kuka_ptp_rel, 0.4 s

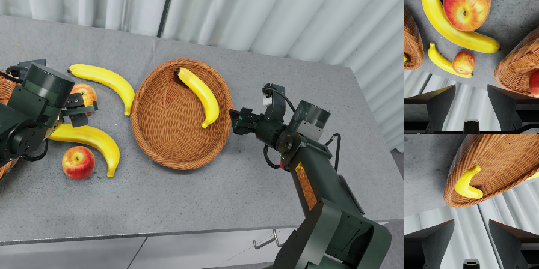R joints -30 89 56 -10 -38 -8, 404 -353 144, 80 26 -55, -9 94 32, 52. L joints -32 96 71 -25 -14 -37, 400 48 142, 66 -15 -73, -8 96 -26, 52. Camera 0 0 728, 48 -34 -81, -17 -94 30

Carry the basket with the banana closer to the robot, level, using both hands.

R: PTP_REL {A1 -0.45, A2 11.45, A3 14.41, A4 -10.99, A5 -1.43, A6 -2.79}
R: GRIP(51.2)
L: PTP_REL {A1 -3.08, A2 8.77, A3 10.42, A4 -6.19, A5 2.53, A6 -5.32}
L: GRIP(50.9)
